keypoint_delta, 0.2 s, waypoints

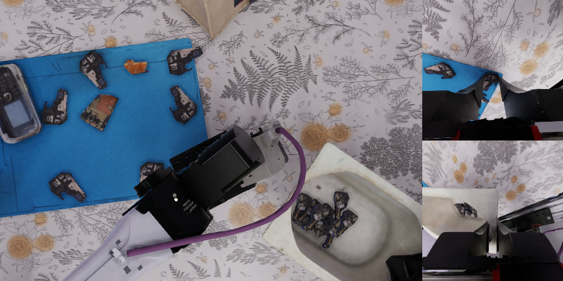R 271 719 -173, -1 91 41, 79 26 -55, 12. L -1 830 -57, 28 95 16, 46 1 -89, 37. Camera 849, 1 100 -1, 100 -1 0

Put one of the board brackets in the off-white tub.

R500500500509503494491497506 L499498499478501534512501468
